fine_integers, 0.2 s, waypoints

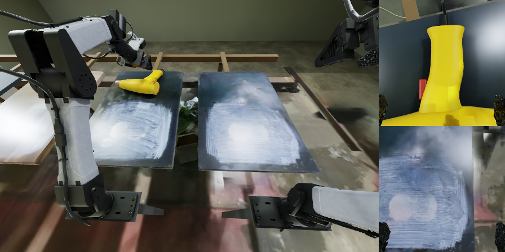R 277 -328 302, 50 -1 -86, -1 -100 0, 94. L 596 272 113, 54 -16 -83, -27 -96 1, 94. Camera -19 4 453, 58 3 -81, 3 -100 -2
27654,-32828,30210,30275,-189,8178,9400,59550,27181,11281,28931,-3923,8931,9400

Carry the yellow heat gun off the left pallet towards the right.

27654,-32827,30211,30275,-189,8179,9400,60644,26633,8932,28975,-3891,8753,9400
